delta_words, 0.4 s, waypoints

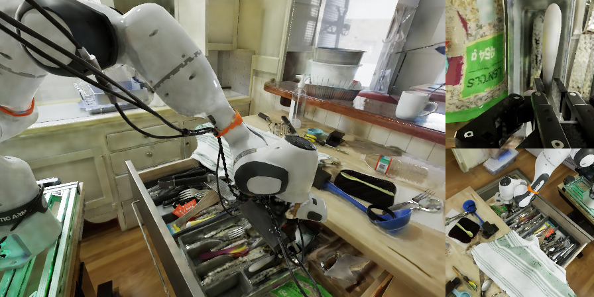R 168 530 408, 0 100 -1, -47 1 88, 17. Camera 417, 2 45 89, 100 -4 0

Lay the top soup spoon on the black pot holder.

R right 8 up 152 away 5 tipnear 3 ccw 23 tipright 11 close 17
